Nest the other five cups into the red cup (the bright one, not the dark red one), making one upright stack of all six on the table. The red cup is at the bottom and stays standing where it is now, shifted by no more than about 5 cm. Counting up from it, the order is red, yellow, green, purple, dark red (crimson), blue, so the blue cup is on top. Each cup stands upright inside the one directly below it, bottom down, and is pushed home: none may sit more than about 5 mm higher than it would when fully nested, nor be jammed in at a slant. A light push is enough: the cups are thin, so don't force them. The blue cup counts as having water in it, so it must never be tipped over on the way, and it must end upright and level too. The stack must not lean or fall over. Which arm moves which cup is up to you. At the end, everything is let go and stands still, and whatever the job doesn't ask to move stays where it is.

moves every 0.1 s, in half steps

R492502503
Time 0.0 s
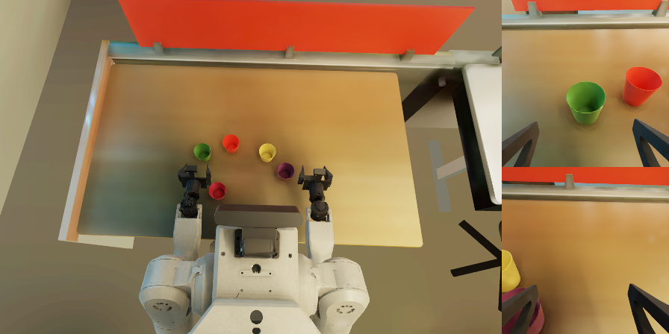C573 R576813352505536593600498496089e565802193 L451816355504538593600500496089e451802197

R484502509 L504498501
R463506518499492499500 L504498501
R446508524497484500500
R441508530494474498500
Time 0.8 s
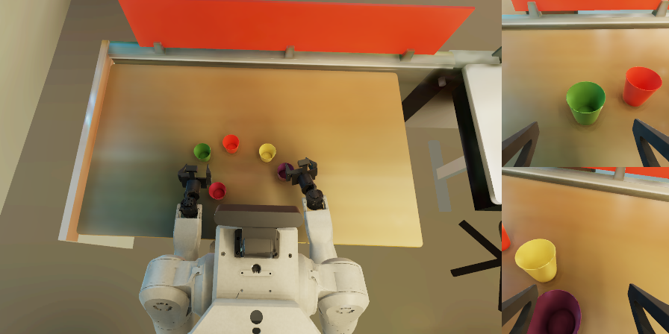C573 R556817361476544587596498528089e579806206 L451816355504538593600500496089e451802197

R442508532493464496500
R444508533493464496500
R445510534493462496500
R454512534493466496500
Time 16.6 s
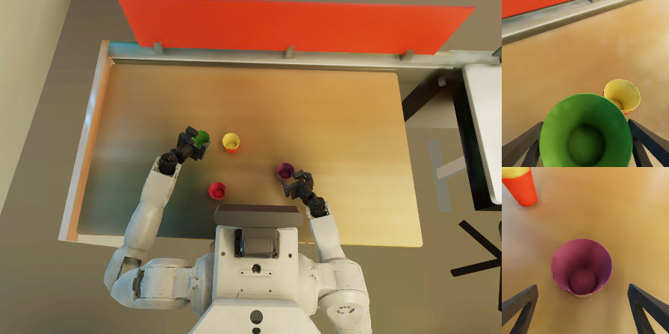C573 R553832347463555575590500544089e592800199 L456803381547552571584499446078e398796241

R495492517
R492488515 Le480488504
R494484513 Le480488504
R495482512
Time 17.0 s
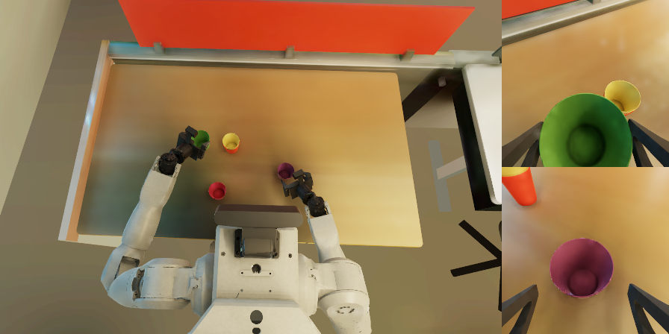C573 R553832347463555575590500544089e592800199 L456802381547552572584499446078e396794242

R495482512
R498482511
R498482511
R498488509
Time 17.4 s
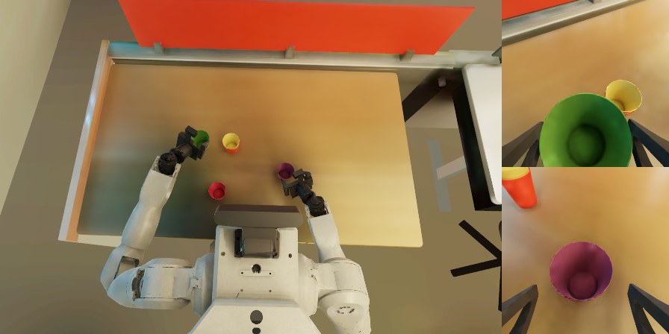C573 R553832348463554575590500544089e592801200 L456802381546552572584499446078e396794242

R499492504
R500496503
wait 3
R497504503 L506502502
R495508506 L513504506
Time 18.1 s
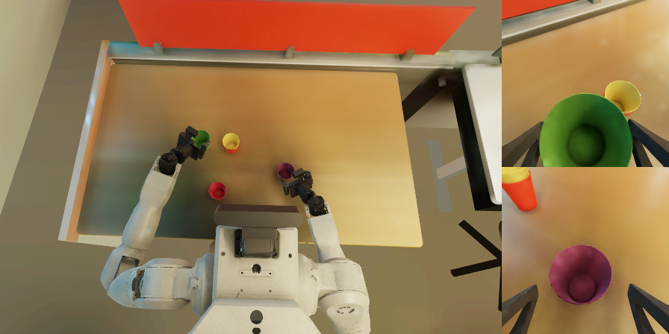C573 R552831349463553576590500544089e592801200 L457803381547552571584499446078e397794242

R492514512 L535504512
R488524513 L551502518e517510532
R488522516 L566500519e524512540
R490518518 L568498520
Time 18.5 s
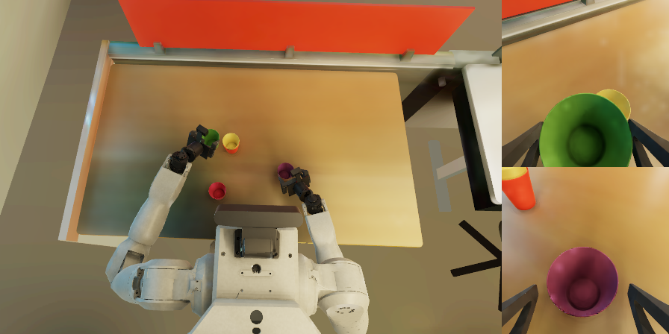C573 R550834352463553576590500544089e590802203 L467804383547552571584499445078e400796248

R491512516 L564496524
R492510515 L568500526
R492508512 L569512521
R494508510 L565520520e533512535
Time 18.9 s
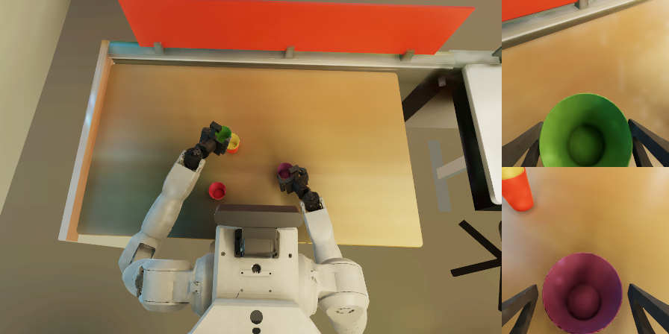C573 R549836354463553576590500544089e589804205 L480805387547552572584499446078e408800254

R495506512 L551534518e520506526
R492506512 L541542515
R494504510 L516550512
R495504509 L507554507
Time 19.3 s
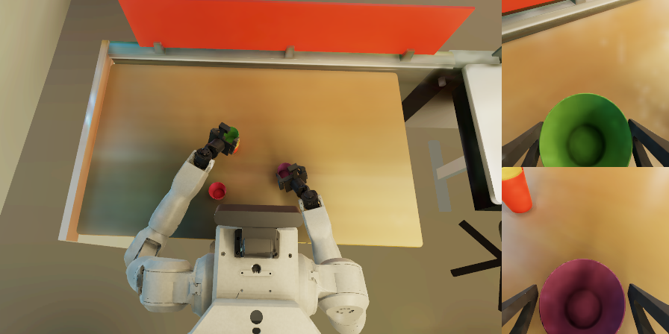C573 R548837356463553576590500544089e588805207 L487813390547552572584499446078e411801257

R499504504499500499495 L504552498
R499504501499500499495 L499546499
R497502500500500500492 L500538497e493498499
R499502499500500500492 L503534497e493496499
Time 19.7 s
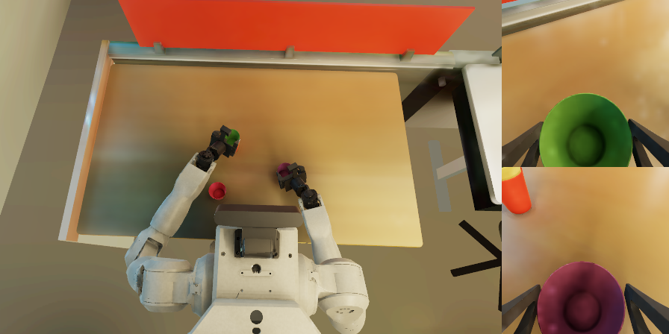C573 R548837357463553576590500544081e588805208 L488821390547551572584499446078e412802256

R499504499497500500492 L500528497
L494522500
L497518500
L497516500
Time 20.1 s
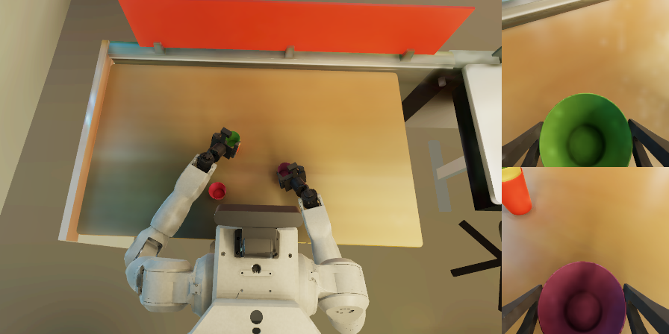C573 R548837357463553576590500544079e588805208 L487825390547552572584499446078e411802256

R500502497500500500506 L499518499
L500518497
L498516496
L496514496
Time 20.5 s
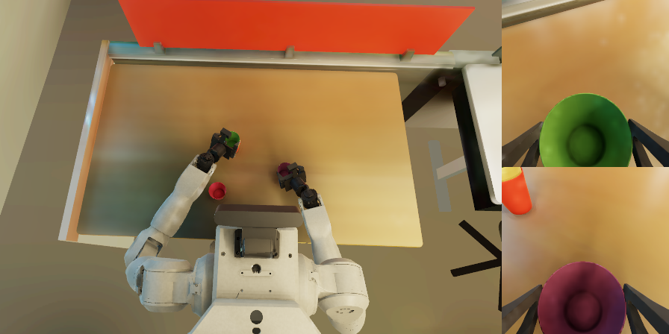C573 R548837357463553576590500544079e588805208 L487827390547551572584499446078e411802256

L498512496
L498510496
L500506497
L500504497
L500504497
L500504497
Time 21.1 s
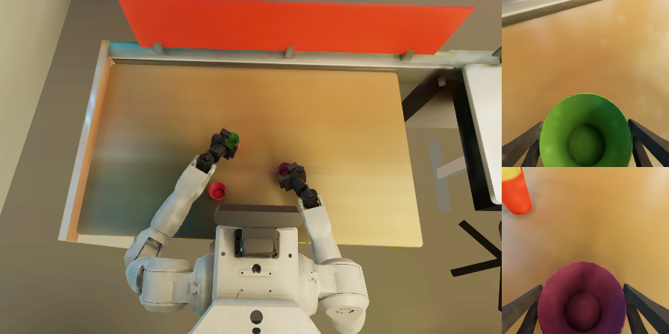C573 R548837357463553576590500544079e588805208 L487827390547551572584499446078e411802255

L500504497
L500504497
hold
hold
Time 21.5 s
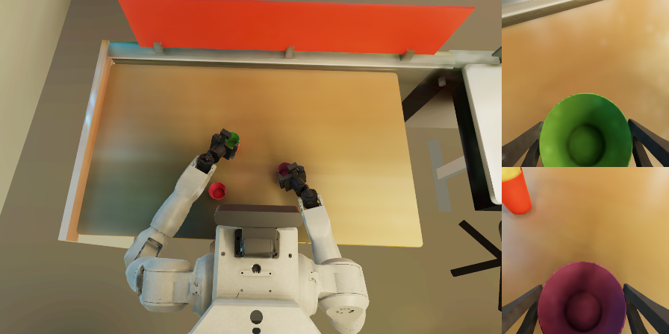C573 R548837357463553576590500544079e588805208 L487827390547551572584499446078e411802255

hold
hold
R501490501 L496496504500500500514
R504478501 L493492507500500500512
R500456503 L493488505500500500509
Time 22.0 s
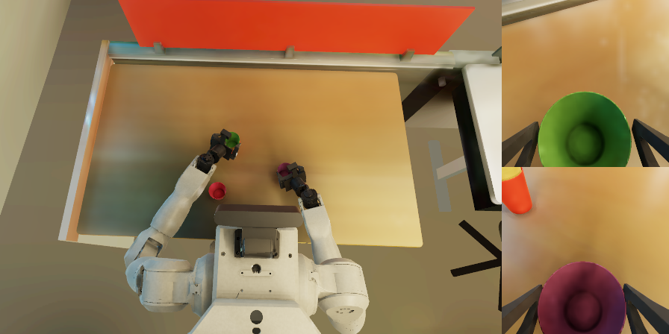C573 R548836357463554576590500544079e588805209 L487828390547552572584499446088e411802255

R495436506 L493486502
R482424514501492501500 L492484501
R473424521501484501500 L493480499
R475430526503482500500 L496484499
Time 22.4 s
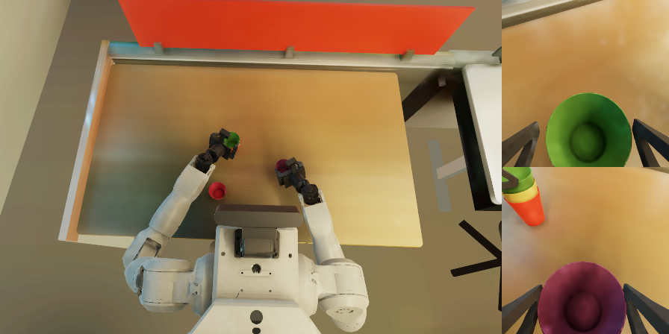C573 R544824358459555573587500549079e591805213 L486826389547552572584499446089e410801255

R475428526504478498500 L494484498
R469430523503472500500 L493480496
R473436521503474500500 L493478499
R475436528504476498500 L491472492
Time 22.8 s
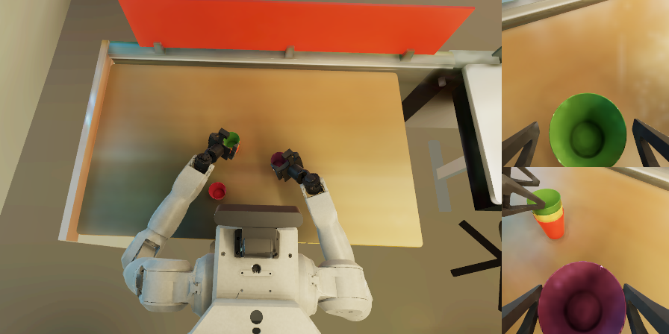C573 R538813362447554565578500563079e599805225 L485823388547552571584499445089e409801254

R463438526503472500500 L488466484
R469450520501478501500 L489468485
R475452531504480498500 L484474470e468486479
R462458531501476499500e535484587 L480472453e460482464
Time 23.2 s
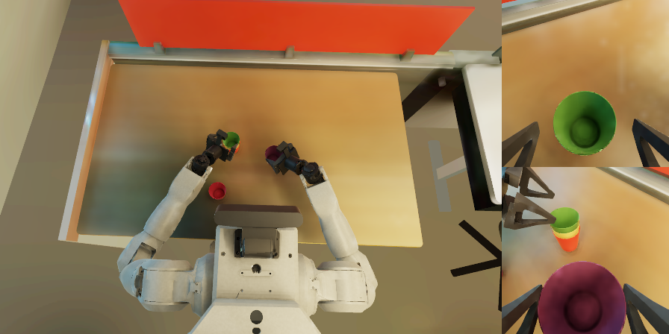C573 R529805365436553555566500575079e604804238 L484817383547551572584499445089e405799250

R451462531500472500500 L475478435
R461458541504476498500 L473490434
R468468536504484498500 L479502428
R468478527503486500500 L480506429500498500500
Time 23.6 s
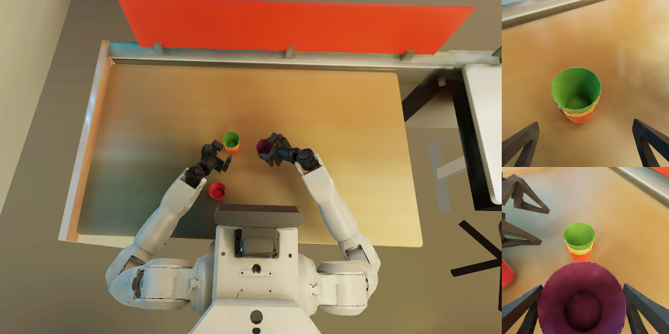C573 R521799370429554545554500584079e607801253 L479816370547552572584499446089e398795239

R474484523501492501500 L479506430
R476488518500494500500 L479506430
R481488515e499494528 L480508429
R484490512 L479510430499498501500
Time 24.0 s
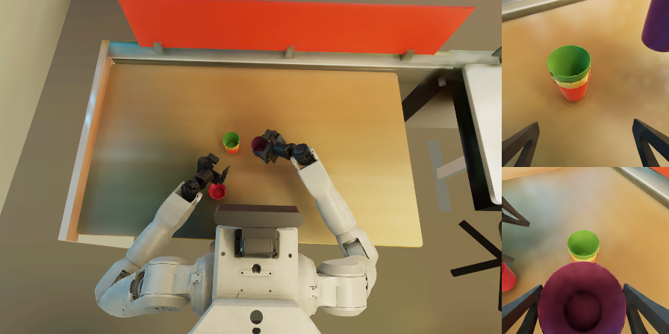C573 R515798372427553542550500587079e606801259 L475817357546552572584499446089e393791226

R489492512 L480508429
R492494515 L480508429
R489492512 L480508429500498500500
R485492511 L479510430
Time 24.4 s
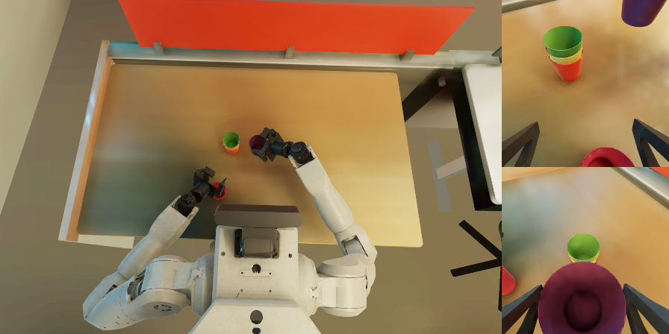C573 R513798374427554542550500587079e605801261 L472819344546552572585499447089e388784214

R489492509 L482508430
R492494509e505494515 L482510430500498500500
R498494506e511492512 L482512436
R502492504 L485514441
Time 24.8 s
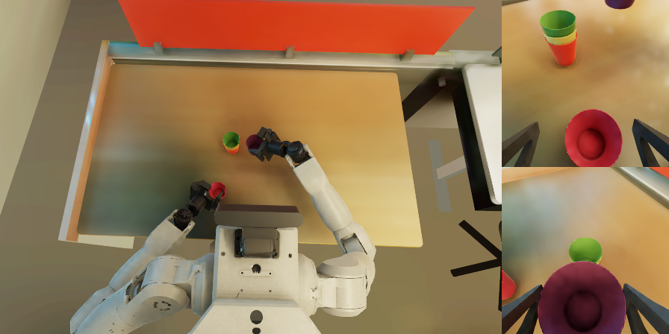C573 R511799374426554542549501587079e605801263 L469821331545552572585499448089e384776204

R507494507 L489516455
R504492504 L489516467
R503494503 L496518478
R503494503 L496518486
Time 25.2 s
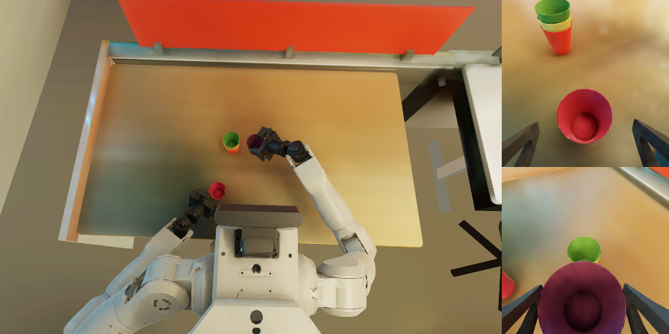C573 R511798375427554542550500587079e605800263 L467824324545552572585499447089e383771199

R503494503 L498516496
R503496503e513492506 L503514500
Re515492508 L504512504
L503510508
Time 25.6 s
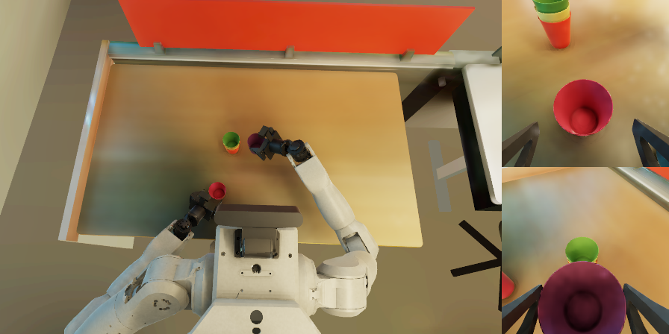C573 R512798376427554542550500587079e607799264 L467828323545553572585499448089e383771198

L504508511e498506514
R496500499 L505506512e497506516
R496500499 L504504511
L499502513
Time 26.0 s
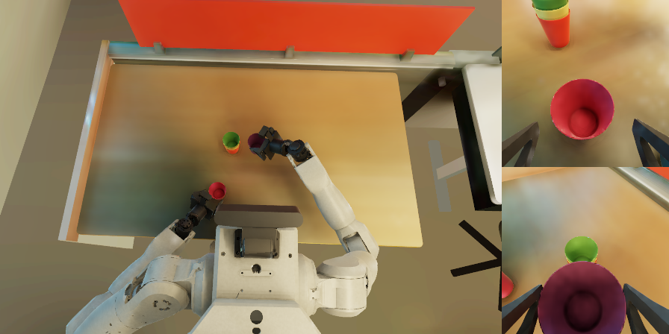C573 R512798376427554542550500587079e607799264 L468830324545553572585499448089e383773200

L501500508
Re510494504 L502498507
Re510494504 L502496504
L500496506
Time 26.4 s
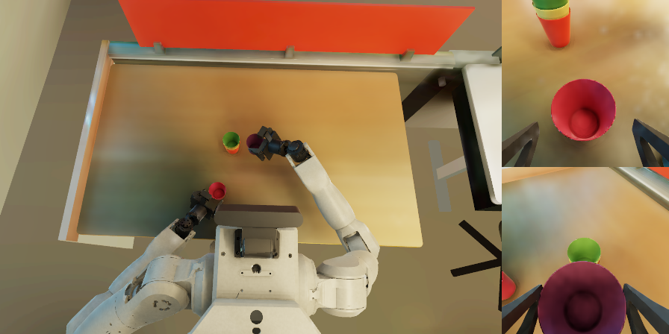C573 R511798375427553542550501587079e608799264 L468831324545553572585499448089e383773200

R504500501 L502496504
L500496506
L500496503
hold
